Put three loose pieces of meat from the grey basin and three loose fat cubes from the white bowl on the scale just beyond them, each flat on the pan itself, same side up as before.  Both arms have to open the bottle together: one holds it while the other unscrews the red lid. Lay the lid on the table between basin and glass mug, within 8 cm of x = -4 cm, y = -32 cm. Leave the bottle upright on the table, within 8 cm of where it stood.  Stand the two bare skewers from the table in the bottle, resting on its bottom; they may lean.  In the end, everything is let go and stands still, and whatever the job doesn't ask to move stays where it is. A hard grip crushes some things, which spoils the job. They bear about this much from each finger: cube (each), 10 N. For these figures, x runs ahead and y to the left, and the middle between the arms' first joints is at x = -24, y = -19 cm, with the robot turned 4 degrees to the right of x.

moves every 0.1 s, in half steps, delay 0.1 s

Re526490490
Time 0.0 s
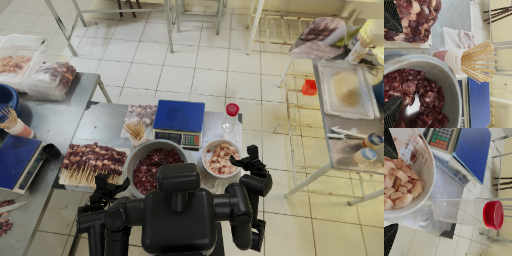C560 R563811389473561574595503532095e560797271 L400807356518557580598499479095e416770225

Re552478481
R509500495e565468475
R509502495e565464475
R509502495e563462476
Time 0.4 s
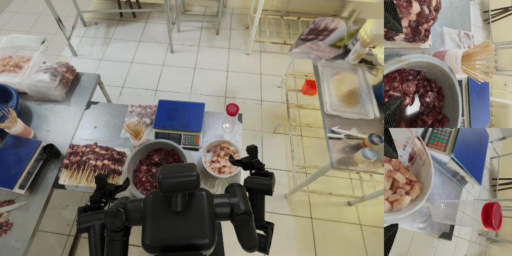C560 R562811390472560575595504532095e568793268 L400807356518557580598499479095e416770225

R511504496e561458478
R521504496499502494500e567450477
R525502496499502494500e573444478
R523502498499504494500e574438481
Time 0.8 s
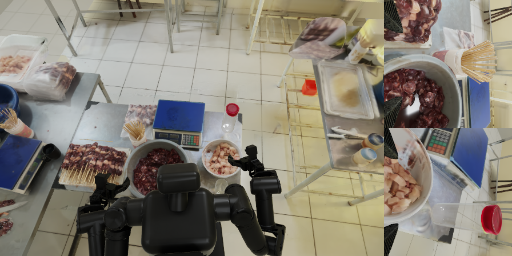C560 R560811389470560574594505534095e578786265 L400807356518557580598499479095e416770225

R520500501499504494500e574432484
R508500499e573428488
R506498499e569426490
Re566422491
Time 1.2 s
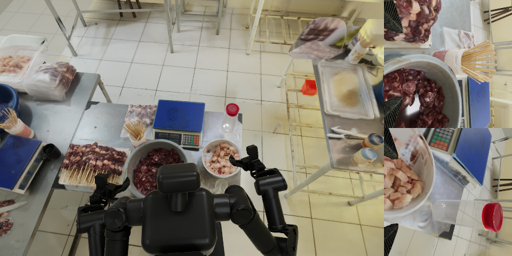C560 R562811389472561574594502533095e589777262 L400807356518557580598499479095e416770225

Re565420497
Re562416503
Re560416506
Re557414512
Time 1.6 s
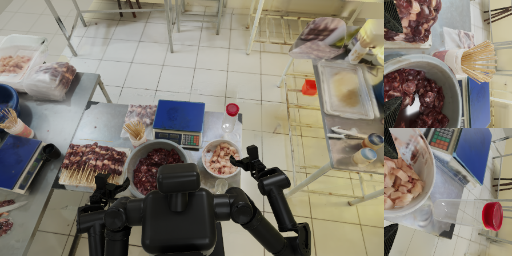C560 R563811389473561574594502533095e598765261 L400807356518557580598499479095e416770225

Re554412518
Re549412521
Re543422524
hold
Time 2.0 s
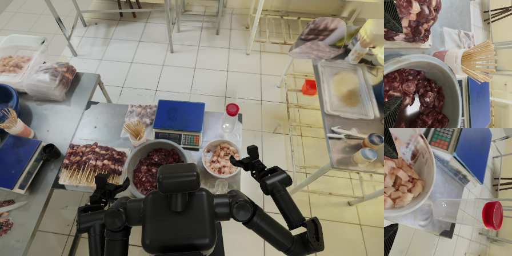C560 R563811389473561574594502533095e605753263 L400807356518557580598499479095e416770225

R497500504
R497496508
R499496506
hold
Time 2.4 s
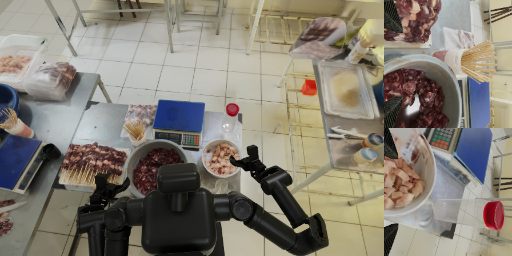C560 R563812389473561574595502532095e608749264 L400807356518557580598499479095e416770225

hold
hold
R494500499500488498460 L504502499496504501460
R488502498499474494460 L509506497493510505460
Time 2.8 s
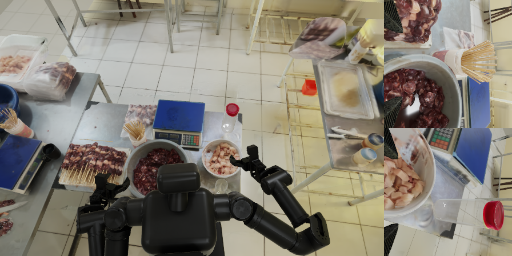C560 R562812389472561574594503534093e609747266 L400808355518557580598499479093e415770226

R483506495496452485460 L514506500488518508460e424474507
R475508492496434479466 L517512497484520509465e404470514
R475510494496428477483 L517516495481524515482
R473512493496426477492 L523516496479526515492
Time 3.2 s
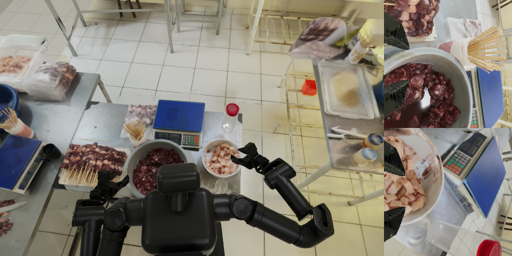C560 R558813387453567558574495567049e613741274 L403810355524566572595501467049e401767229

R473514493496426475500 L526512501480528513500
R473512493496424475500 L526512503481530513500
R471512493496424477500 L526514503481530513500e403476577
R473512493496424477500 L529520499480528513500e405472589
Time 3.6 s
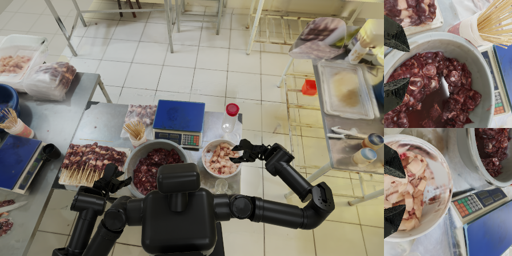C560 R552815385442577526527488596044e617734292 L408813354530578555586503449044e382765241

R471514493496422477500 L524524502479528515500
R469516493496424477500 L526526503479528515500
R467524490496424477500 L525530506483526513500
R466528488496422477500 L527534511486524512500e448458603
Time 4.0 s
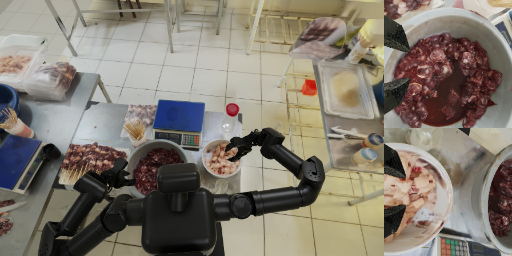C560 R546817383450586493470491595044e614728316 L414819353531588536574502433044e366760260

R467546482496436479500 L521534508489516506500e460458578
R463560479497452483500 L510530510493508505500
R477542480495474491500 L508518503
R492516490496492497500 L504504503
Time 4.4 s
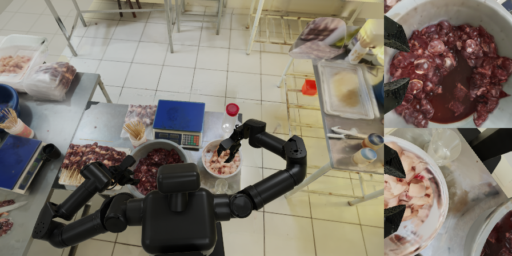C560 R540825380468591474435498576044e605725335 L418825355530591527568500426044e359754274

R502504498
hold
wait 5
R493516495 L505518505
R488534490 L510534510
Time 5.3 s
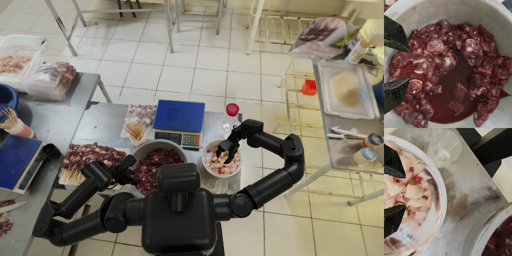C560 R539827379469591473433499575044e603726338 L418826355530592527567500426044e359754276

R483560479 L518556515
R480574472 L523570520e493490541
R484566473498498498495 L520562514500502500495e496498536
R487552480498498498495 L514548511500502500495
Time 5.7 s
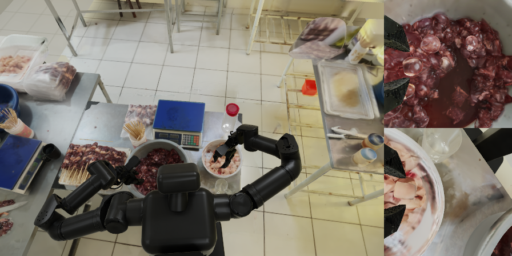C560 R536838376469591474434499575044e601728340 L421837359530591528567500426043e358754281

R493528491498498498495 L511524508500500498495
R499512496498498498495 L508506503500500498495
R502502500500500500495 L502498502500500500495
R502500500500500500495 L502500502500500500495
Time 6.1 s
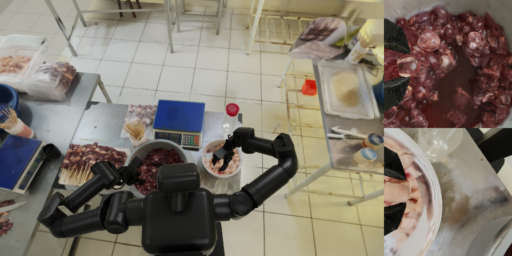C560 R534843374470591472433500574038e599730343 L422842360530592527567500426037e358755284

R502500502500500500495 L504500503500500498495
R502500502500500500495 L502500500500500498495
R500500500500500500495 L500500500500500500495
R498500500500500500495
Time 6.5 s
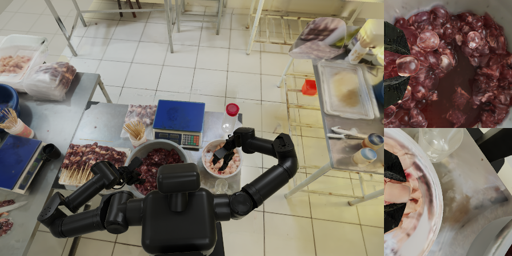C560 R535843374470591472433500574032e599731343 L423842360530591527567500426032e358756284

hold
hold
R500472500 L500472500
R500444500 L500444500
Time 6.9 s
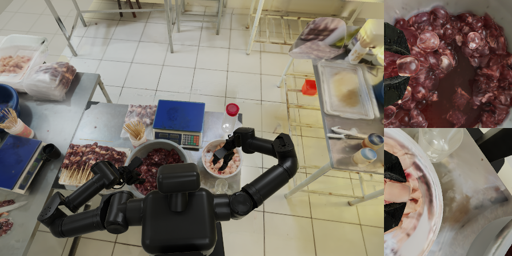C560 R535843374470591472433501574031e600730342 L423841359530591527567499426031e358755284

R499418508 L497418506
R498404510 L497408506
R498438510 L498440512
R498476510 L498476514e495484505
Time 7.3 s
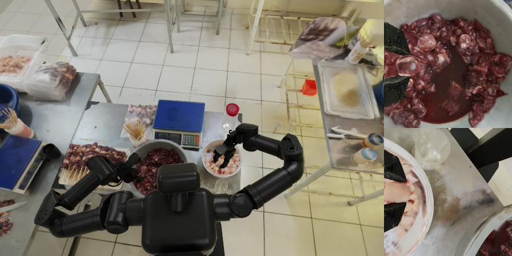C560 R534828373470591471433501574031e603725338 L423827359530592526567499426031e358753285

R501496504 Le496484501
L496500499
hold
hold
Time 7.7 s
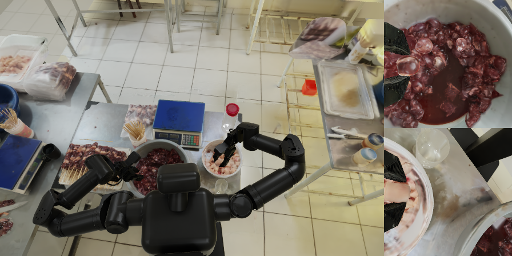C560 R534827374470591472433500574031e604725337 L423825360530591527567500426031e357752286

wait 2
R495498517500508500500 L532496538500488500500
R488496534500518500500 L566492574502476500500
R475492571502534500500 L591482617504468499500e566594658
R467488596502548502500 L611472643507468497500e571560673
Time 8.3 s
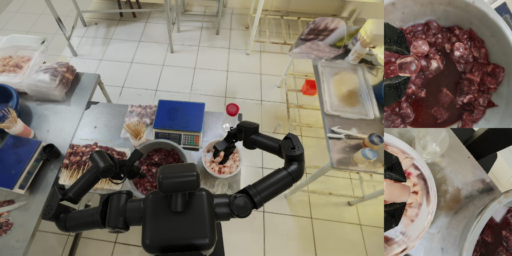C560 R533826380467591476441500581031e602724338 L427826365527592530575499434031e361760295

R460486611502554502500 L600472658506464501500e576532672
R457488616500558502500 L590476660504460503500e584520659
R455486620500558502500 L567478654502460502500e583508628
R457486620502558500500 L547482640502464500500
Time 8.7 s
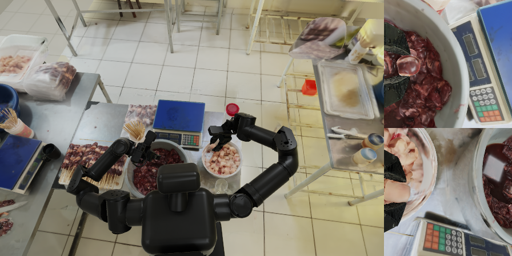C560 R526823403458590492480500598031e596723346 L444822393518591538590501456031e375768322

R455486620502558500500 L527484637504464499500
R453488618500558502500 L517486637504464499500
R451488619500560502500 L500486638502462498500
R451488619500560502500 L492484639502462498500
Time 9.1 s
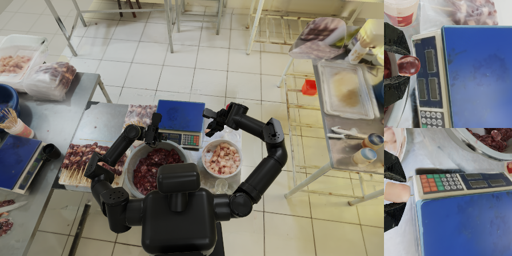C560 R518820428458590512525499597031e584724356 L449820421508590543598501481031e391767339

R449486617502558502500 L474484636502464500500
R449488619502558502500 L466484634502466500500
R456518592499546504500 L465508608502474500500
R462546568500534502500 L470532580500480500500
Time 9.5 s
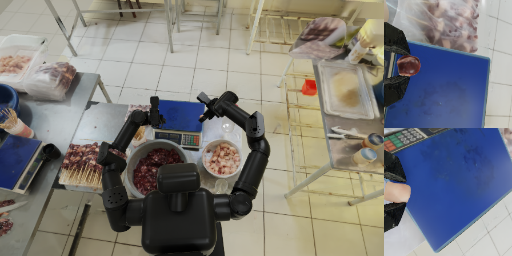C560 R510817452465589529563499578031e566727365 L444819448497589545600500506031e405760352

R481558529498518500500 L481544539500488500500
R485548504 L494536511
R494528497498500502511 L500524500500500502511
R498514498498500500511 L498514498498500502511
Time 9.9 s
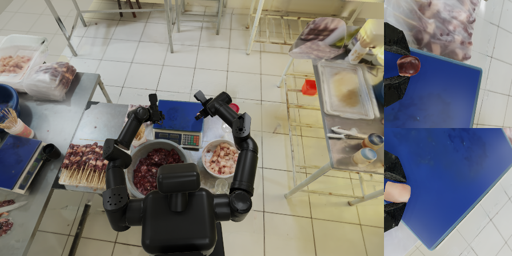C560 R507825459468589533572500570032e554734368 L441825455494589546599500513031e411756355

R496504499500500500509 L502502500500502500509
R496504497
R496504497
R498504498
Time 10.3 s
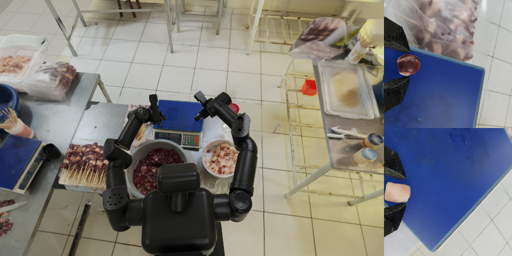C560 R507826459468589532572500569041e553734368 L441826455495589545599500512041e411756355

hold
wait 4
R500476500 L500468500
R500454500 L500434500
R505424493 L518418477500506498500
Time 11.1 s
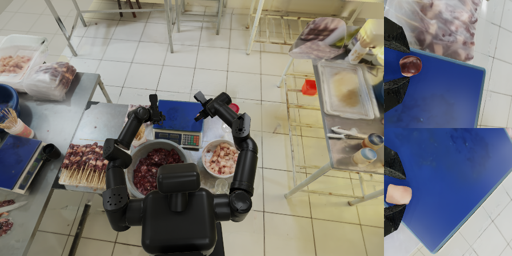C560 R507825458468589532572501570041e555733368 L441823454494589544599501512041e410756355

R512410480 L534424447500512498500
R525444448 L548466411500522500500
R538484419500500498500 L556500388500528500500
R550516397 L551520371498532500500
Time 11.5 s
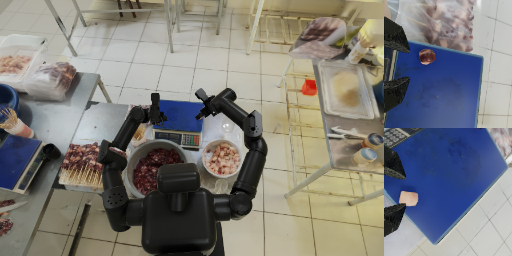C560 R510813450469589533572500570041e567726365 L448811442499589545600501501041e403759351

R548516401 L540520367498534500500
R546520398498502500500 L517520367498536500500
R544520398 L506520363498536500500e417506439
R544520398496502499500 L480518369498536502500e404484433
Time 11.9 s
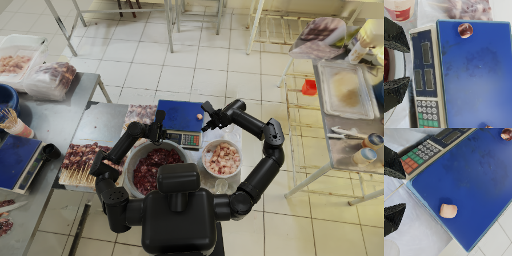C560 R519816430470590532572499569041e586727354 L455815415510590543597500476041e392768339

R546520398 L462518369497540504500
R546522398 L438518380498538502500
R547524396496502497500 L420516391498536502500
R545524396 L401512406500532502500
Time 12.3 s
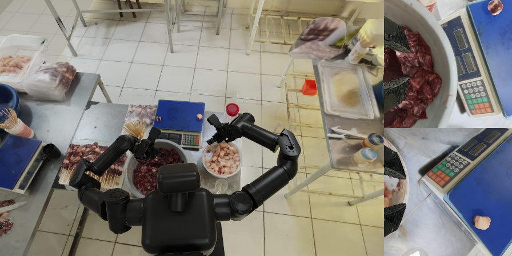C560 R527820411471590532573499569041e600728341 L447818389521591536586500450041e374764323

R543522396 L393510416500530502500e419434384
R544530400 L383512427498526502500e416386376
R541540404496502499500 L374514429497530504500e423316373
R522554435 L399542448497526504500e451354408
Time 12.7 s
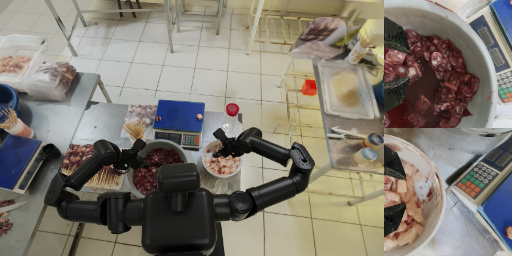C560 R535825391472591531573499568041e609730328 L428821375528590532576499435041e359752304

R506562467 L432570460497524506500e478422450
R498540486 L475556467493510503500
R500518490 L501524484
hold
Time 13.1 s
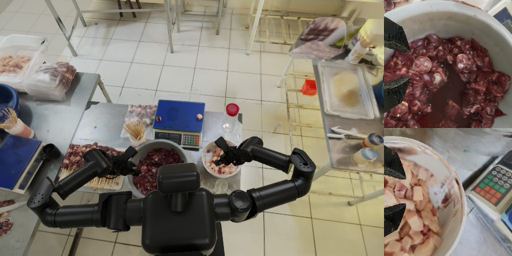C560 R537833385472591530573500568041e611732324 L416830369530592527567500426041e354737293

L499498504
L499498506
hold
hold
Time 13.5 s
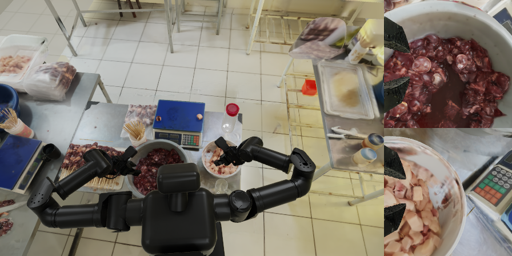C560 R537833385472591530573500568041e611732324 L416830369530591527567500426041e354738294

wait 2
R495518505 L507516505
R490534510 L512532510
R483556513498502498500 L524554514
R480570519 L527568519
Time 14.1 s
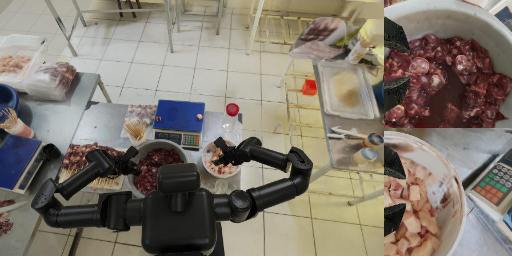C560 R535838387472591531574500567041e609734327 L417834372529591528567501426041e356745294

R480564513498500500495 L528562513498500498495
R484552507498498500495 L523548510500500500495
R491528503498498500495 L511526506500500500495
R496510499500500500495 L506510499498500500495
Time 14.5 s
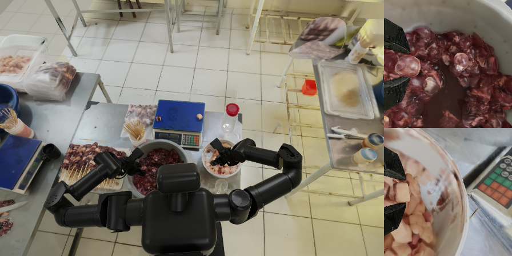C560 R532849390473591530574500567037e605738334 L422845375530591528567501426037e360757297

R498500500500500500495 L500500500500500500495
R498500498500500500495 L500500500500500500495
R498500498500500500495 L500500498500500500495
L500500498500500500495
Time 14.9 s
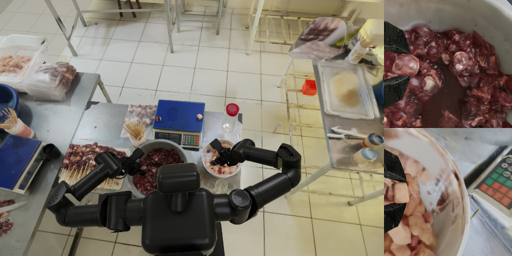C560 R532849390473591531574499567032e604739334 L422846375530591528567500426032e360758297

hold
hold
R500472500 L500472500
R500444500 L500444500
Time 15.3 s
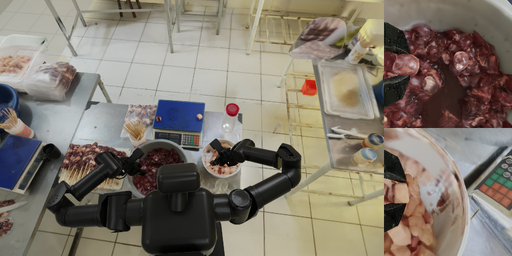C560 R532849389473592530574500567031e605738334 L422845374530592527568500426031e360757297

R500414510 L496416510
R502402513 L496406510
R502434514 L496438511
R502472514 L498476512
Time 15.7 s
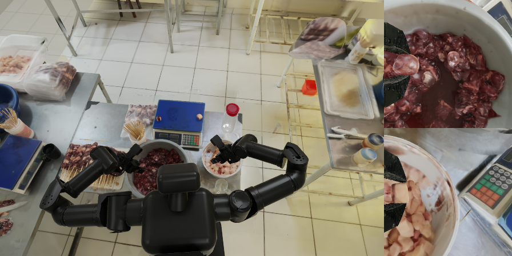C560 R532835389473592529574500567031e607733331 L422831374530592527568499426031e358753298

R502496502
hold
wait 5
R489496514500496500500 L529488531500492500500
R477492528500492502500 L560476561502482498500
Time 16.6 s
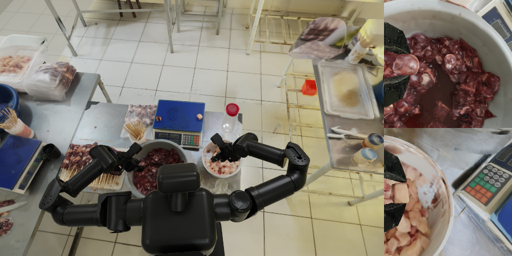C560 R532833390473591530574500567031e607732332 L422829375528592527569500427031e360754300

R451480558502486502500 L587460592505476495500
R436474576502482500500 L585458604505474495500e576540621
R419468589504478501500 L575462617502470498500e566498621
R417468593504476503500 L576464625502468498500e563480617
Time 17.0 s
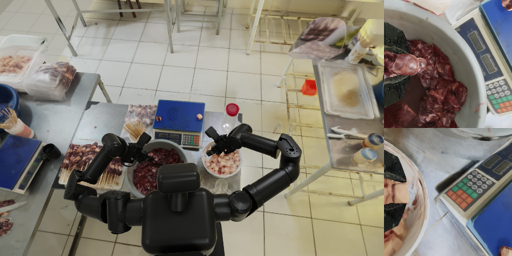C560 R522830401469591527567501574031e599731342 L437824390525591534580500439031e373768318

R416468595504476503500 L559472626502470500500
R416468595504478501500 L548476620502472500500
R414468595504478501500 L538480622502470498500
R413468592504476503500 L529484625502470498500e567464573
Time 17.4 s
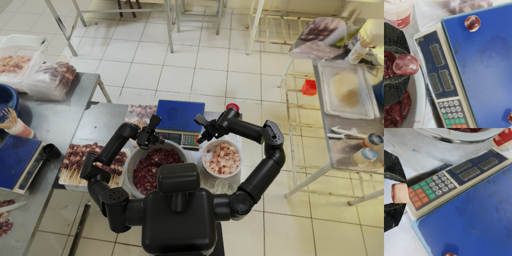C560 R506824419463590522554501584031e583728356 L448818415518590540591501458031e387765338

R415470593504476503500 L514490626502470498500e567454569
R415472591504478501500 L506490629502472500500
R433506571504484501500 L500520595502480500500
R451538550502488500500 L499546565500486500500
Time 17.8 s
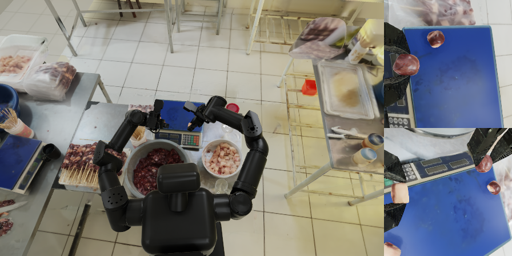C560 R490818437458589518539500592031e564726366 L452817440511589544597500477031e401758351

R480554519498494498500 L494554525498492502500
R491544503 L499542506
R496524497500500500511 L498524500500500500514
R500514498500500500511 L498516498500500500511
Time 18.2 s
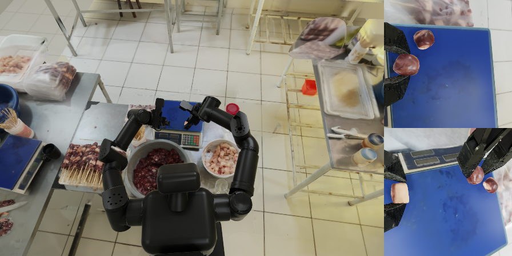C560 R486825441458589516536500593032e554731368 L451825446508589545598500481032e406757353

R498506500500500500509 L498506500500500500508
L496506499
L494504499
L494504499
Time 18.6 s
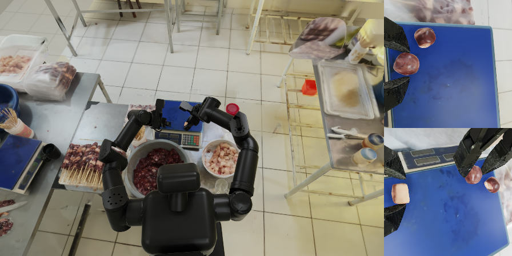C560 R486826441458589517536500593041e554731368 L452826446509589545598500481041e406758353

L496502499
hold
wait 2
R500468500 L500478500
R500434500 L500456500
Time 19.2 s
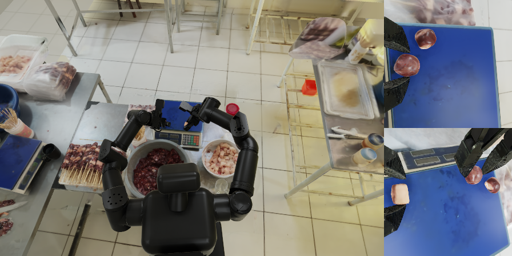C560 R486826441458589516536500593041e555731368 L451826446508589544598500481041e406757353

R522416477500516500500 L503422496
R545418453498532500500 L506406489502504498500
R571452421494546499500 L512446453500514498500
R578480412496552499500 L514492419500524500500
